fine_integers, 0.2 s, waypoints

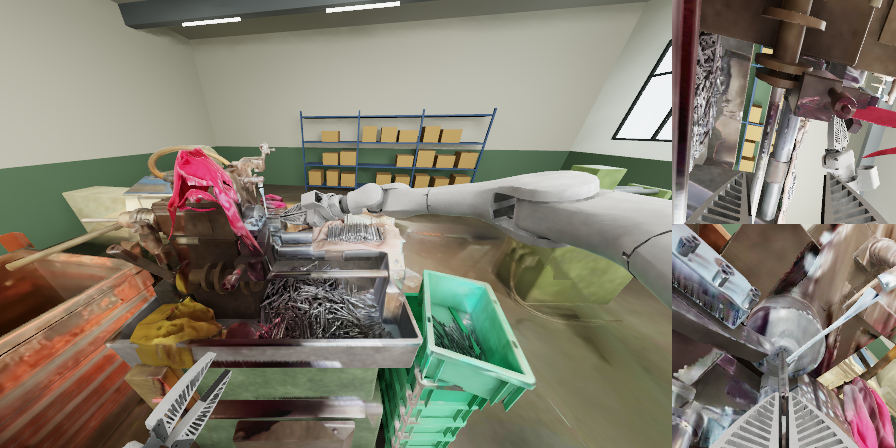R 679 219 75, 32 89 -32, 71 0 71, 4. L 268 275 -84, 96 -27 7, -1 22 97, 58. Base. Camera 56 24 360, 89 1 -45, 1 -100 0
67921,21875,7478,-12230,-20567,-16795,394,26838,27543,-8354,11374,10683,8656,5796,0,0,0

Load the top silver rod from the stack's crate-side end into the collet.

67972,22438,7412,-12230,-20567,-16795,0,26885,27489,-8367,11364,10593,8666,6001,0,28,-4
